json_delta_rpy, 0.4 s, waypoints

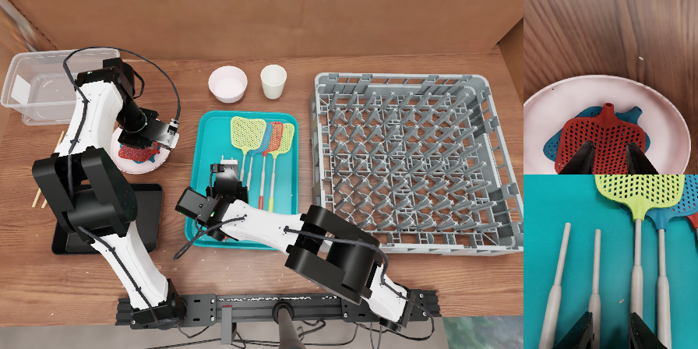R 316 112 39, 71 -9 -70, -6 -100 7, 20. L 420 328 87, -2 -1 -100, -96 27 1, 22. Camera 70 35 793, 33 0 -94, -2 -100 -1

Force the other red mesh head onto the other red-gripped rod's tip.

{"right": {"position": {"x": 4.4, "y": 14.2, "z": 6.2}, "rotation": {"roll": 3.2, "pitch": -1.8, "yaw": 0.0}}, "left": {"position": {"x": 0.0, "y": 0.2, "z": 0.0}, "rotation": {"roll": 0.1, "pitch": 0.0, "yaw": 0.0}, "grip": 0.22}}
